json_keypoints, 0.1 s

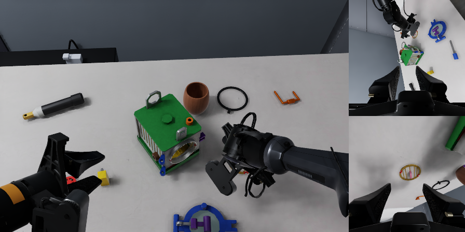R 328 -187 63, 32 -30 -90, 86 48 15, 82. L 217 134 268, 60 -59 -54, -51 24 -83, 40. Camera -8 16 719, 59 -4 -81, -6 -100 0
{"right": {"points": [289.6, -150.6, 170.9, 284.0, -211.0, 55.6, 371.7, -162.2, 70.5]}, "left": {"points": [144.8, 204.8, 332.5, 201.2, 141.0, 242.7, 232.1, 126.9, 292.4]}}

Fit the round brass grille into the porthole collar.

{"right": {"points": [299.0, -141.2, 169.4, 293.7, -212.7, 60.6, 378.1, -157.1, 67.1]}, "left": {"points": [144.8, 204.7, 332.5, 201.1, 140.9, 242.7, 232.2, 126.6, 292.7]}}
